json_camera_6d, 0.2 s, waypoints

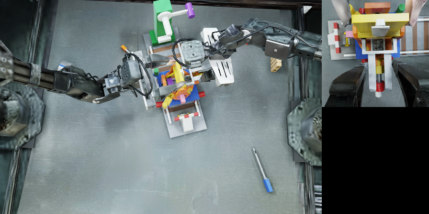R 105 -95 864, -44 32 84, -23 -94 24, 37. L 46 -91 819, 97 -25 3, -25 -94 23, 56. Camera 948, 1 -25 -97
{"right": {"position": [0.105, -0.095, 0.864], "rotation": [-0.869, 0.093, -0.486, -0.233, -0.943, 0.237], "gripper": 0.037}, "left": {"position": [0.046, -0.091, 0.819], "rotation": [0.028, 0.230, 0.973, -0.248, -0.941, 0.230], "gripper": 0.056}}

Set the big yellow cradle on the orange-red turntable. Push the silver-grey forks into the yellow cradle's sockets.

{"right": {"position": [0.095, -0.093, 0.864], "rotation": [-0.869, 0.092, -0.485, -0.231, -0.944, 0.234], "gripper": 0.000}, "left": {"position": [0.046, -0.091, 0.819], "rotation": [0.029, 0.231, 0.972, -0.248, -0.941, 0.231], "gripper": 0.015}}
